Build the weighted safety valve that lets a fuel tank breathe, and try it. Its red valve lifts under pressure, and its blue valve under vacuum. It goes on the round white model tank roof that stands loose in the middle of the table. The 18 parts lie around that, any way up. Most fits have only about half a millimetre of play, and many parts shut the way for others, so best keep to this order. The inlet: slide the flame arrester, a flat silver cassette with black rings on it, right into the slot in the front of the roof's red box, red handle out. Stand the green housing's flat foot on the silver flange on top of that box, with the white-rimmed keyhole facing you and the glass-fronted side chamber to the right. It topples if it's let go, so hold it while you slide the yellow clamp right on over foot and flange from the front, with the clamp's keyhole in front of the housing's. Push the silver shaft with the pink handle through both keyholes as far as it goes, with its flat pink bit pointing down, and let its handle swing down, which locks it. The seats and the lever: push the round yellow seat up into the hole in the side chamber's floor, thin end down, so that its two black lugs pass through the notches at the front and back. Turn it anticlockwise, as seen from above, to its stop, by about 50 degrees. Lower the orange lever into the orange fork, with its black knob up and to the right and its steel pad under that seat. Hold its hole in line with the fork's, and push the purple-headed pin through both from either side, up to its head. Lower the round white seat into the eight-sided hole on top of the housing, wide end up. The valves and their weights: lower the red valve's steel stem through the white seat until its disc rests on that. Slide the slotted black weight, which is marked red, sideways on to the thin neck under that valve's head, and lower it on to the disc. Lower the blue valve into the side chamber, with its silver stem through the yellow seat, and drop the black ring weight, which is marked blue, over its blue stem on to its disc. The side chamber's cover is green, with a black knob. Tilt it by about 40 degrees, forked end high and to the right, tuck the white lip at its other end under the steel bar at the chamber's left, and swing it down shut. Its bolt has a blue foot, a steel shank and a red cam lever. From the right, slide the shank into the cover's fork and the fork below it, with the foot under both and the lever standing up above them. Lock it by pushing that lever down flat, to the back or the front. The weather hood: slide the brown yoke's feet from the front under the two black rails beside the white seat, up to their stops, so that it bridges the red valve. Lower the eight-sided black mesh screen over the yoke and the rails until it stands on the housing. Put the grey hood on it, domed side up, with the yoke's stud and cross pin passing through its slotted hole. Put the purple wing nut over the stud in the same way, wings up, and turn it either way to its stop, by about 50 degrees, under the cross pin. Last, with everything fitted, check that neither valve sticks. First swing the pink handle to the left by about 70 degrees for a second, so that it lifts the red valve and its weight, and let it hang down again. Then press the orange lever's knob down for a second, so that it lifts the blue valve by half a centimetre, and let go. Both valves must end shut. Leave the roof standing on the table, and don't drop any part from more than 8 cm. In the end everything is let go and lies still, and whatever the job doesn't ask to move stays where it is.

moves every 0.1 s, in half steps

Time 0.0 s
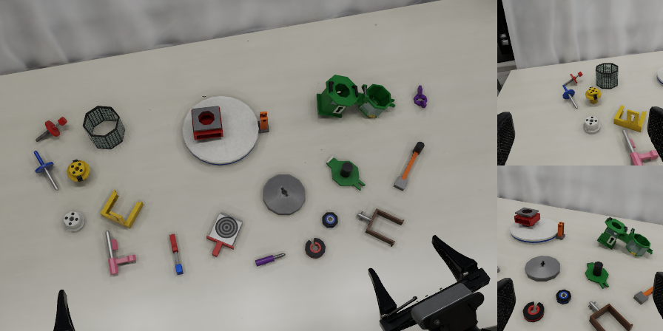C565 R556700306460524589589487543100 L419696290487522597599506512100

L499476510492500499460
L497454520484500498460
L495424554474500497460
L491406582468500498463
L522436604473512490476
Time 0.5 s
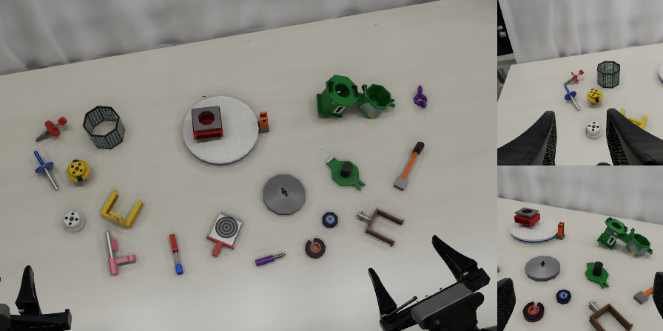C565 R556700306460524589589487543100 L419684299488537592599507510033

L556474612480524483491
L591520601487530476500
L611538590494532473500
L621550573496532473500
L625558561496528473500
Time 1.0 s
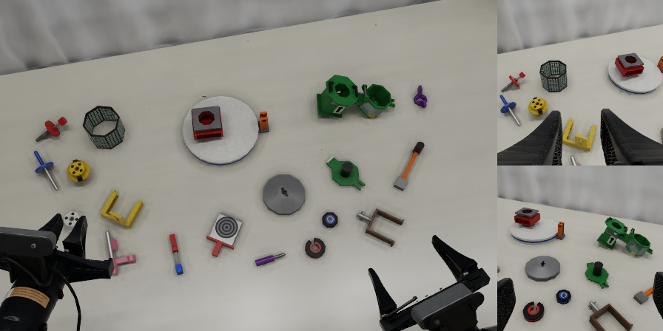C565 R556700306460524589589487543100 L438689318514547587599495487029

L625572543495524475500
L625580531493520479500
L615590513494516487500
L609594501495514491500
L597602485498512500500
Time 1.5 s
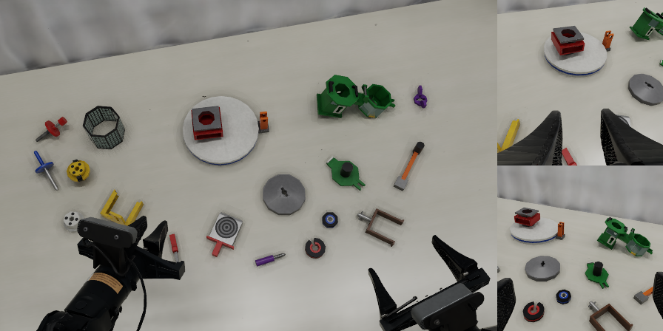C565 R556700306460524589589487543100 L464709321533551579594483471029

L591606472499510504500
L572610457506510513500
L560610447511510520500
L538594461513508520500
L523576479514506516500
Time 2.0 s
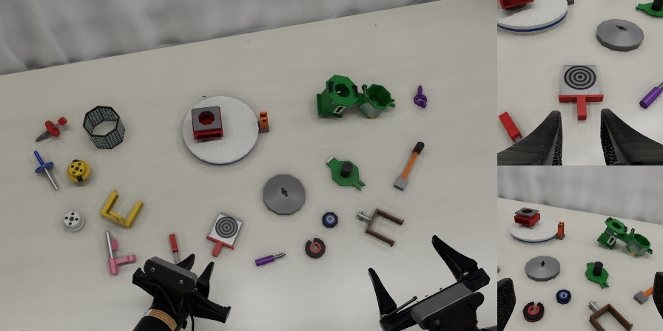C565 R556700306460524589589487543100 L479732312536553577592496460029

L510550499511500508500
L505532511508498501500
L503514510504496497500
L503502508
L501498504
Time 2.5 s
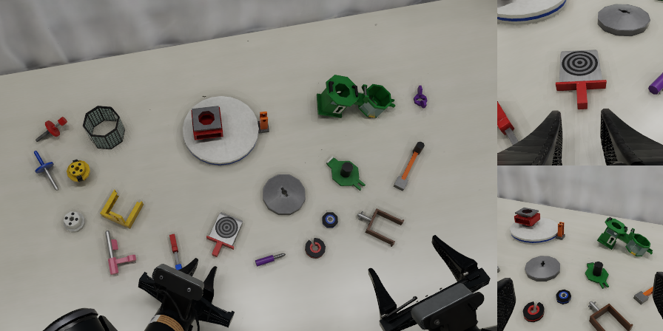C565 R556700306460524589589487543100 L480738313534551579592500460029

L501498504
L501498504
L501498504
hold
hold
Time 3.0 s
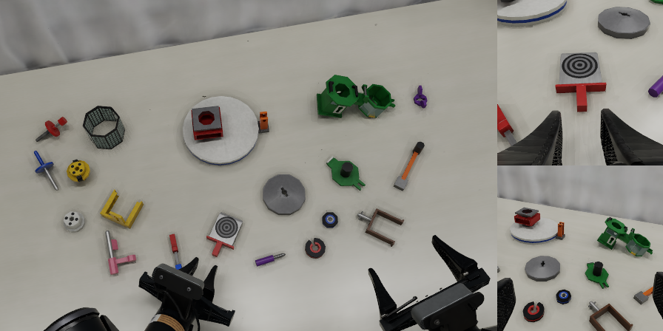C565 R556700306460524589589487543100 L480738313534551579592499461029

hold
hold
L508510513500500502500
L515522526499500504500
L518524535
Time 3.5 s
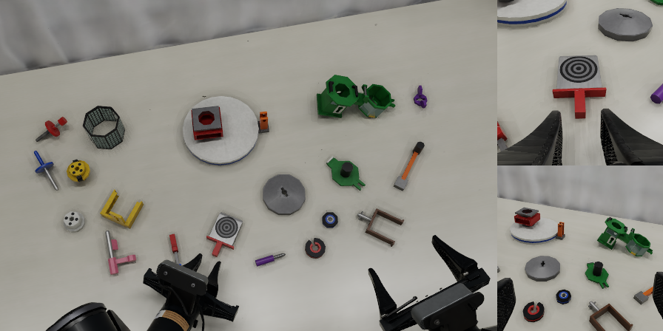C565 R556700306460524589589487543100 L482739316534550580592499462029

L514526534
L512526532
L512528532
L509522525
L504516517
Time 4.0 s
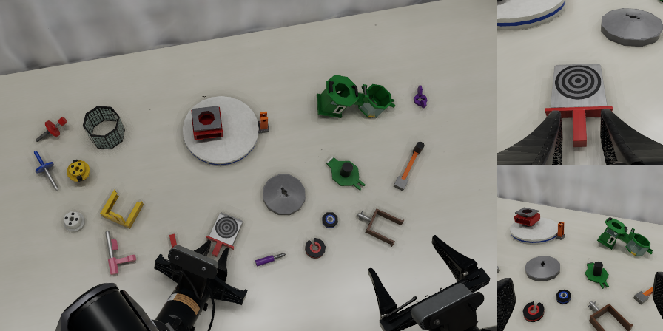C565 R556700306460524589589487543100 L485743323534550580592499462029

L501510506
L498508502
L496508499
L496506497
L496506497
L496506497
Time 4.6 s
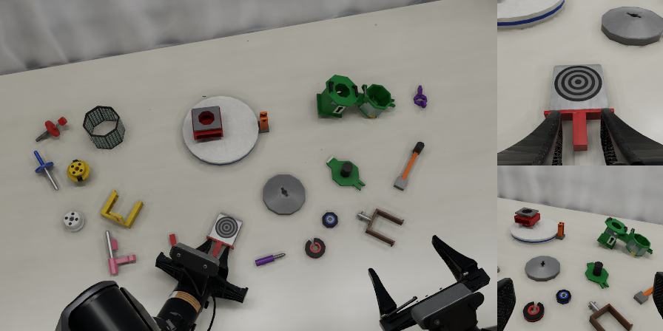C565 R556700306460524589589487543100 L485744323534550580592500461029

L498504500
L498502500
hold
hold
hold
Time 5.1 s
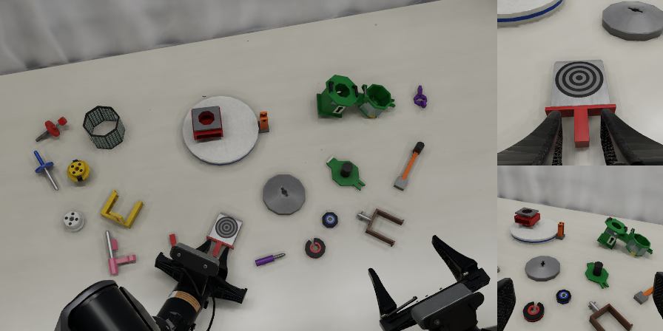C565 R556700306460524589589487543100 L485745323533551579592501461029

L500498500500500498472
L500498500500500498472
L500498500500500498487
L500500500500500498491
L500500500500500498491
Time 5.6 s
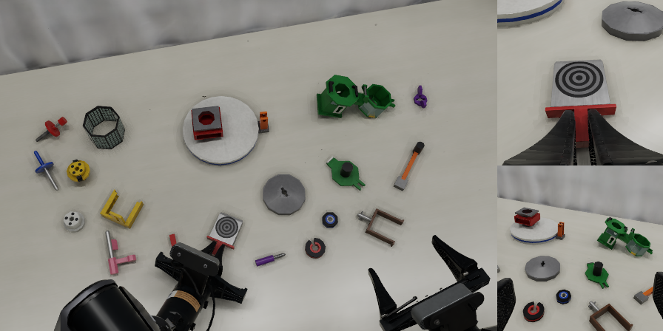C565 R556700306460524589589487543100 L485745323534551579592501461010

L500498500500500498491
hold
hold
hold
hold
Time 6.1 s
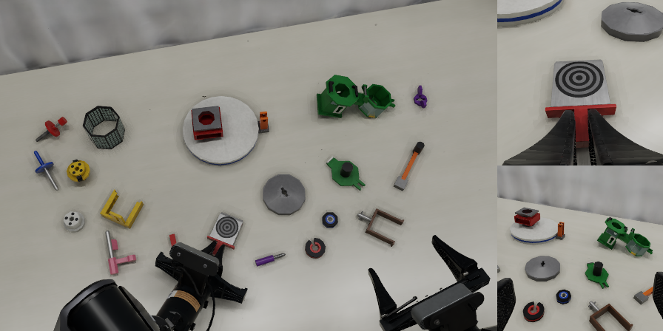C565 R556700306460524589589487543100 L485745323534551579592500461010

L498488500
L496474499
L495454526504490503491
L497438554508480503491
L489448593509462505491
L482462623507448505491
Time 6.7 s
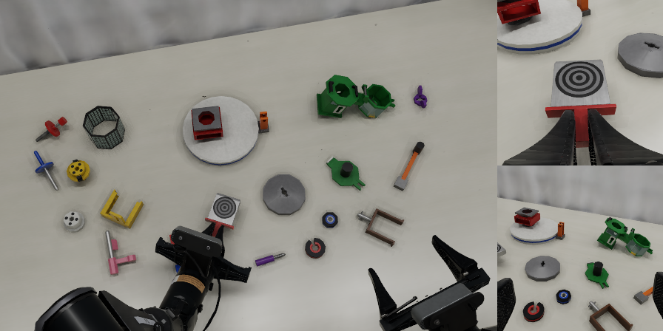C565 R556700306460524589589487543100 L484736333523548584596502472010

L478478632500438500491
L478492630492436497491
L486504601489450494491
L492508576489466494491
L498508546490484497491
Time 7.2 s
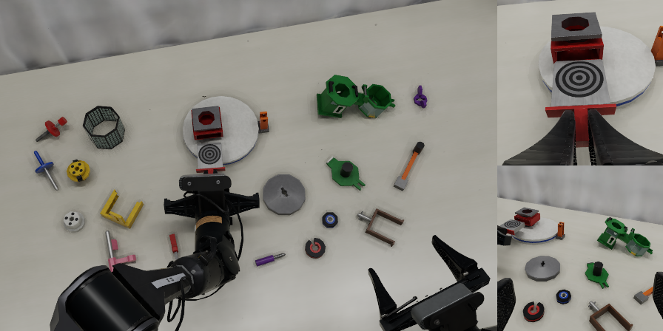C565 R556700306460524589589487543100 L481734355493549587600500508010

L502504531494494499491
L504502517
L507500509
L507500505
L508500503
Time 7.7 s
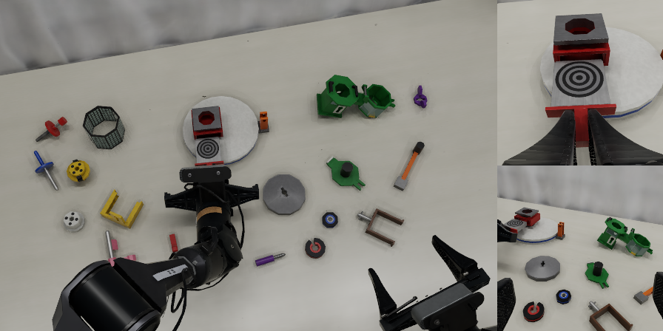C565 R556700306460524589589487543100 L480735358491551586599501510010

L508498503
L508498503
L506500503
hold
hold
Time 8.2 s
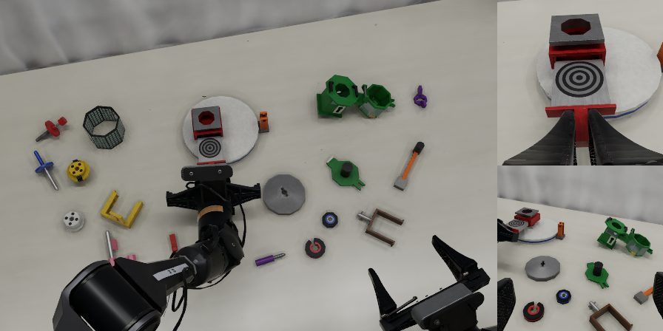C565 R556700306460524589589487543100 L481735358491551585600500510010

hold
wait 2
L502498498500498500491
L503498494500496500491
L502498500
L497498506
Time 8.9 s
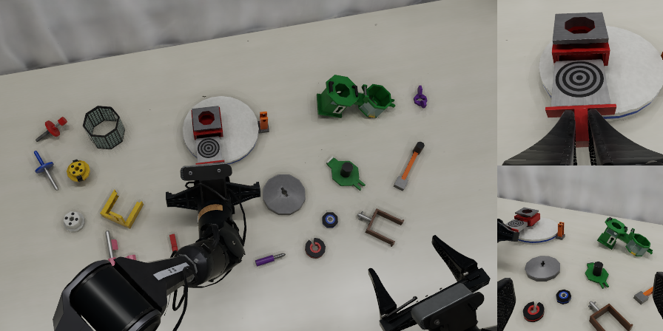C565 R556700306460524589589487543100 L480735358490552585599500512010

L499498506
hold
hold
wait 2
L498496502502498502491
L497496504
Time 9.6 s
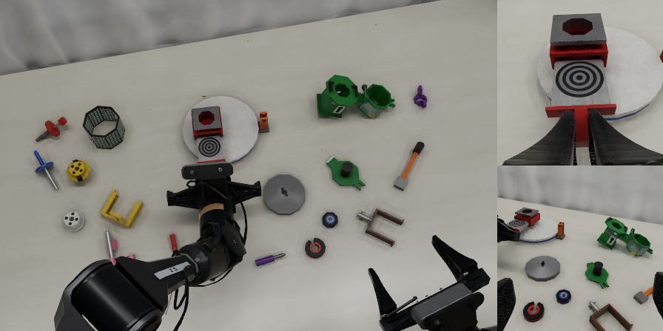C565 R556700306460524589589487543100 L481735359490552585599500512010

L499496506
L499498506
L499498508
L497498508
L494498511
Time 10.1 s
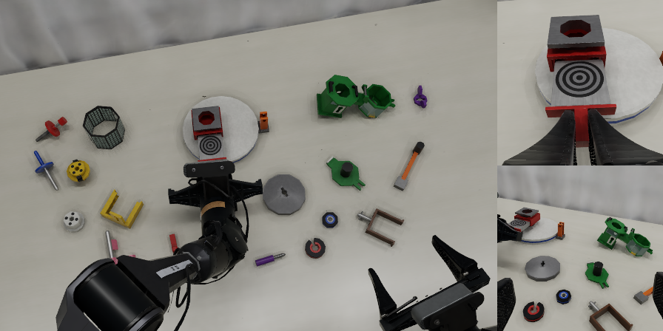C565 R556700306460524589589487543100 L481735360489552585599501512010

L494496515
L496496516
L498498516
L496498518
L496498514
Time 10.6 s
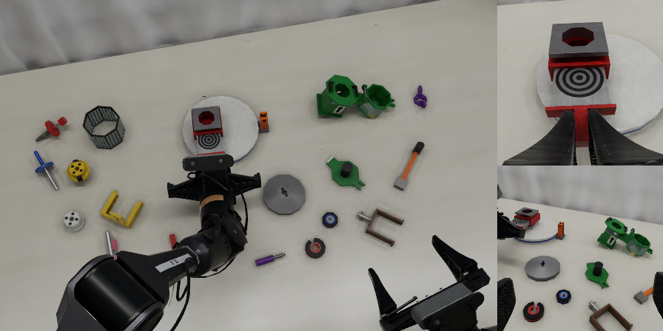C565 R556700306460524589589487543100 L480735363489551585599501513010

L496500514
L496500516
L496500516498500498491
L496500516
L496500516
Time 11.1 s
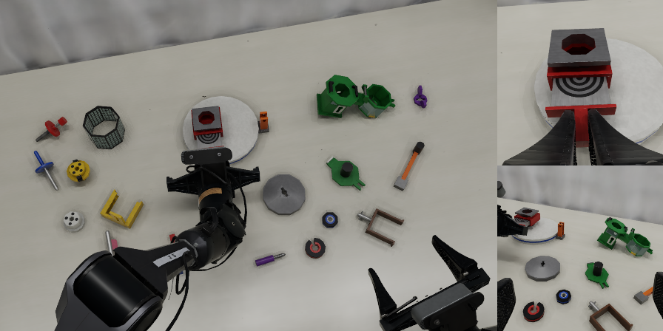C565 R556700306460524589589487543100 L480735366489552585599500513010

L496500514
L496500514
L496500516
L496500514
L496500516
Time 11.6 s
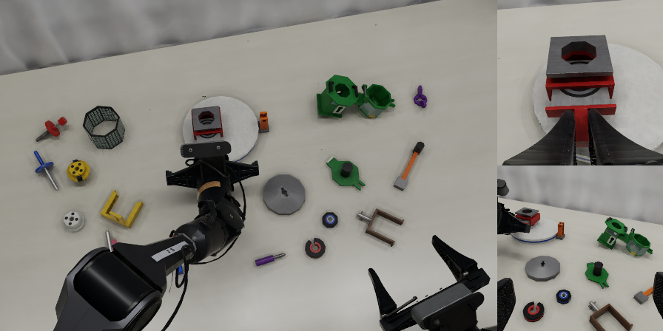C565 R556700306460524589589487543100 L480735369489552585599500512010

L496500516
L496500514
L496500514
L496500516
L496500514
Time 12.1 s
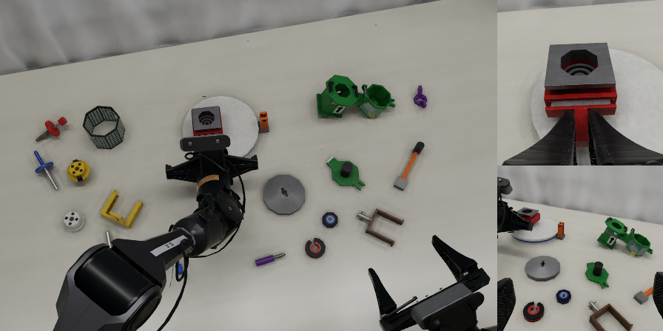C565 R556700306460524589589487543100 L479735372489552585599500512010

L498500516
L498500516500500500491
L498498516
L500500500
hold
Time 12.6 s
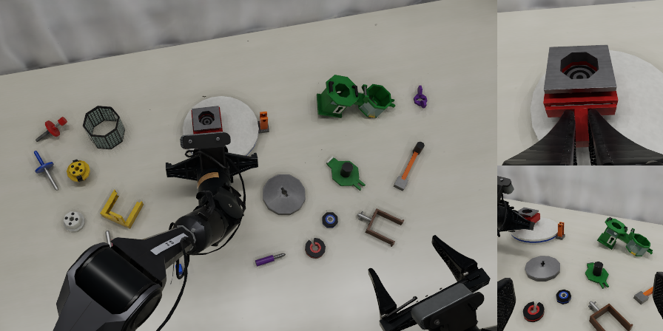C565 R556700306460524589589487543100 L479735372489552585599501513010

hold
hold
R500500500500500500486 L500500502500500500514
R500500500500500500486 L500500502500500500514
R500500500500500500492 L500500502500500500510
hold
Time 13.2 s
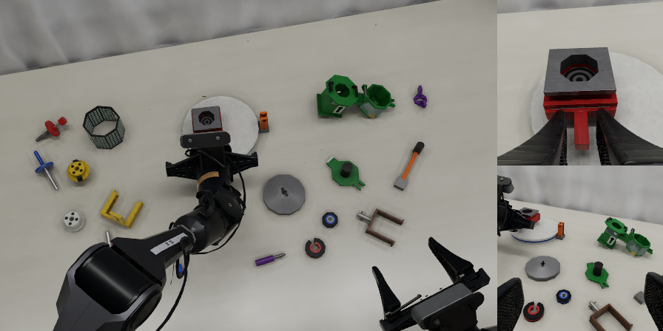C565 R556700306460524589589487543087 L479735373489552585599500513022

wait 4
R495476509494500499500 L504494486
R489452521486500496500 L508486473
R477420549479500491500 L505474460502500500500
R468404572473500488500 L504460452504502501500
R463422592474494466500 L480442469516504504500
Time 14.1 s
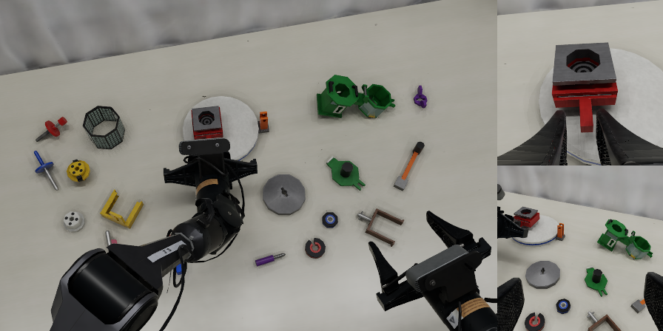C565 R552687315462537585588487545087 L479732368488551585599502512022

R464446602477486444500 L455430490526506505500
R470478605484478425500 L448416499535516507500
R478498604487472414500 L443406502541522508500
R482514607490466408500 L461410491540532503500
R485520609492464406500 L479416479536540501500
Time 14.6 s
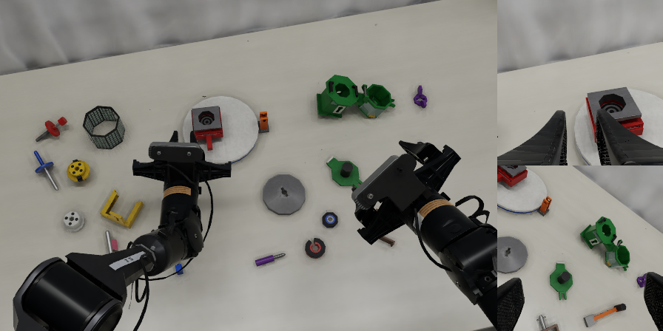C565 R546684337476564573563453561087 L469717366500531595600506498022

R487530611492462406500 L500432456529548496500
R489538614490462408500 L514442441521552491500
R489544614490460410500 L523458432514550488500
R491550614490460410500 L525470433508544487500
R491560612488460410500 L522480444504534488500
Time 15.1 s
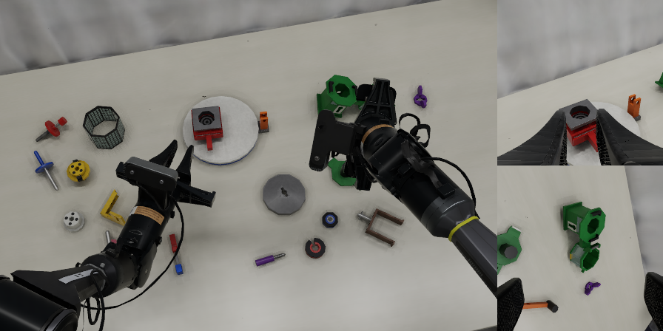C565 R542694360502577564505436576087 L472709356533520592594503466022

R493566612488460410500 L516484456501524490500
R494574608486460409500 L510486473503512494500
R494578606484460407500 L504488486503504496500
R495584600484462409500 L501490494
R497588594484464409500 L499490494
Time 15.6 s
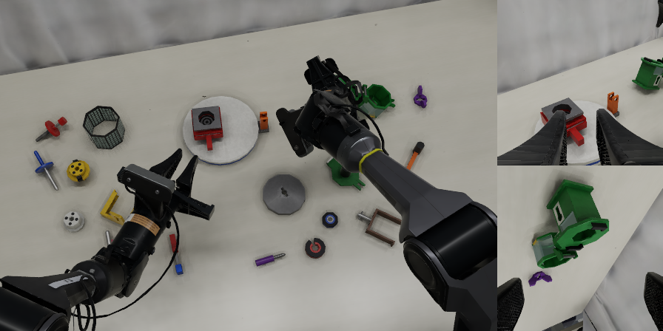C565 R539713383530573561448459575087 L473709352540519590591501459022

R507578572487474432500 L499490494
R513566552492484455500 L501490494
R514542532497494477500 L501492496
R513524522502498488500 L500496498
R512508514503502494500
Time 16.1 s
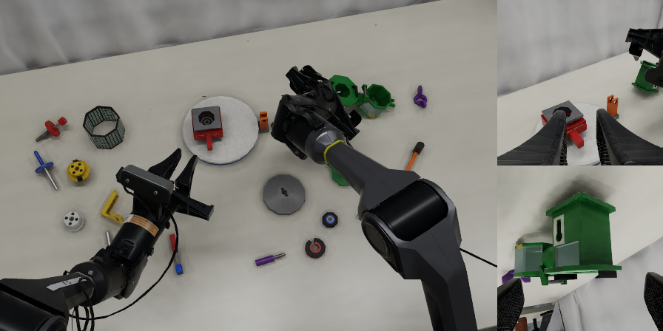C565 R539726390541568561431479570087 L473707351540518590591501459022

R511500510
R509496507
R509496507
R509496507
R509496507
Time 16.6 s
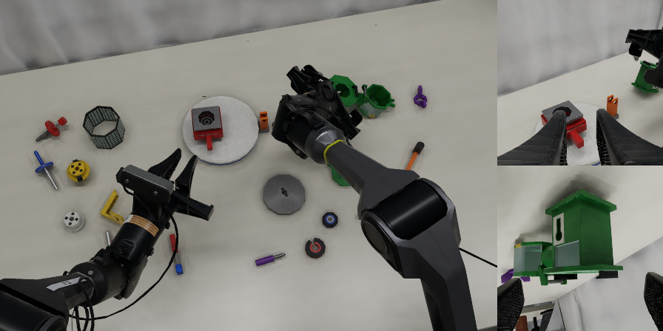C565 R539726391542567561432479570087 L473707351540518590591501459022

R507496505
R504498503
hold
hold
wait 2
R511508512500498498500
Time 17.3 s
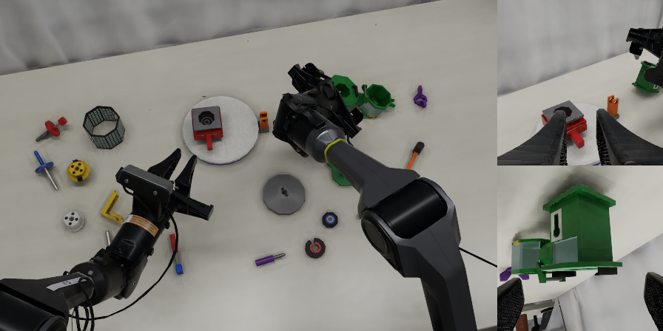C565 R540725392542567561432479570087 L473707351540518590591500459022

R519516523
R520524529
R516526530
R510526530
R506524529
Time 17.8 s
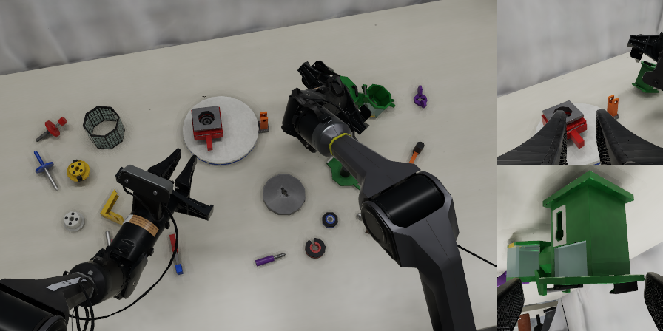C565 R545730396544566560433480571087 L473707351540518590591500459022

R503520523
R502516516
R499508510
R495504505
R491500505
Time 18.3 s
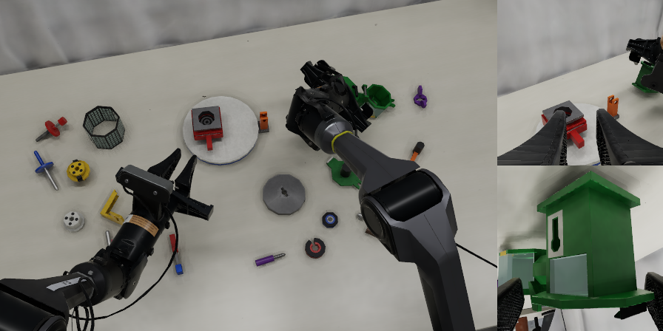C565 R547733398544566561432480571087 L473707351540518590591500459022

R491500505
R492500503
R492502503
R494502503
R496500501
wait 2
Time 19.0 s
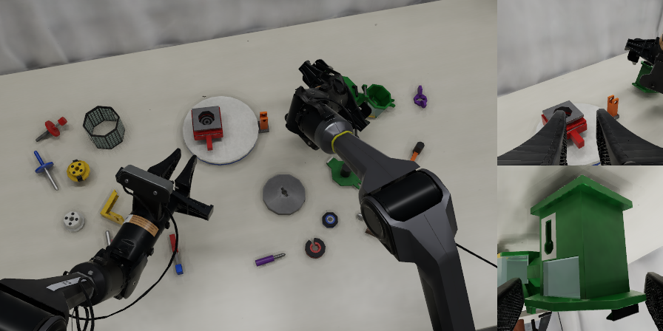C565 R546733399542566562432479570087 L473707351540518590591500459022

hold
R500500500498500500460
R500500498498500500460
R500500500500500500460
R500500498500502502460
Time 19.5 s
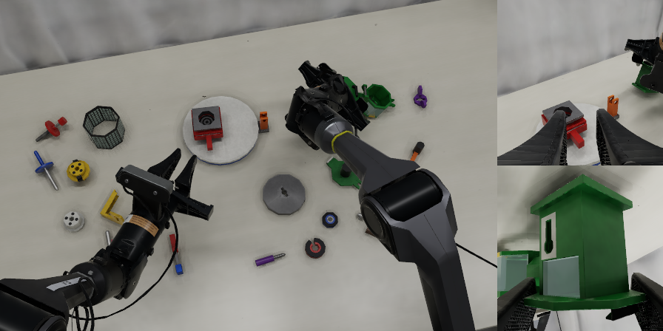C565 R546733399542566562431479569067 L473707351540518590591500459022

R500502498500502502460
R500500498500502502460
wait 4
R498486498 L476494515497492506500
R499470496 L452490530494482513500
R473450494502494502490 L413482545483472524500
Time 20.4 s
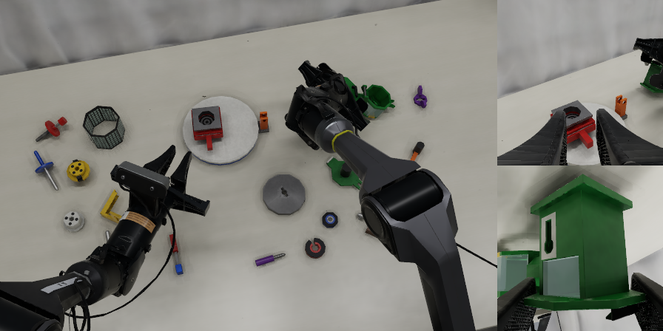C565 R545732398542568561431479570067 L469706354535521591593503464022

R446430495504488503490 L382474553476462531500
R404420497508474503490 L372464535464466527500
R367418496512462504490 L377458516455472522500
R356426491514458504490 L409444486452490512500
R358432487514458504490 L440434464453506504500
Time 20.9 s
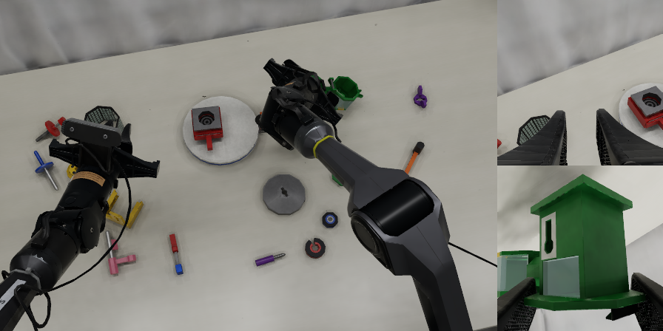C565 R525724396528568568421476557067 L445695359512546588598510482022

R363434484513460506490 L473428446462518497500
R408444492512472504490 L500440452478526497500
R411440488511474506490 L526424445485538490500
R398436480513470506490 L541404435494544487500
R379428470513464506490 L551384422500552488500
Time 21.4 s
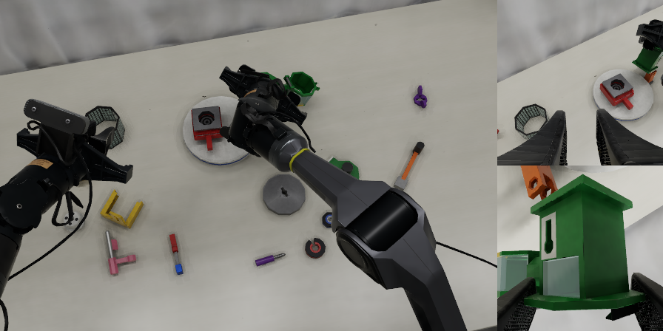C565 R505718392513566574413472540067 L446678348530556577593501463022

R360424457515458508490 L550394426505548491500
R352424446515456508490 L547412434507544493500
R353426436515456508490 L535440450506532497500
R358432430513456508490 L525460463504524499500
R363438423513456506490 L513476480502514498500
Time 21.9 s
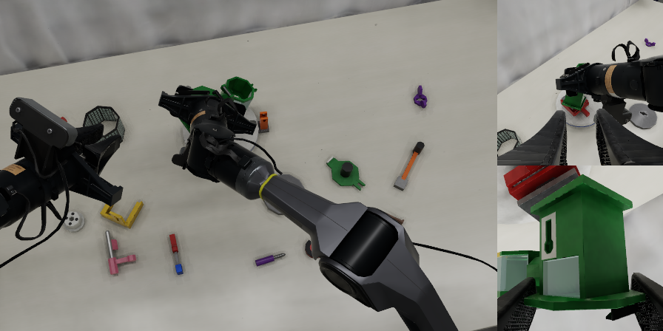C565 R477712379489563577406468514067 L453663338549551570582498443022

R368440416513454506490 L508488489502508500500
R377446413511456506490 L505492495
R383452410509458505490 L504494497
R393456409510460503490 L504496497
R401462408510462503490 L504496497
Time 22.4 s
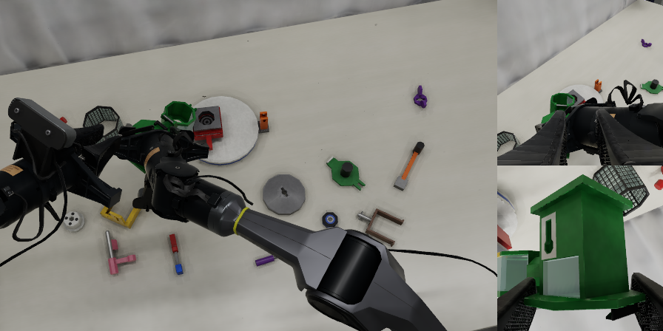C565 R454709360469562572406467487067 L453663337550551570582499442022

R407468409510464503490 L504496497
R414474408508464503490 L503496496
R418480406508464501490
R422488405508464501490
R427496399506464499490
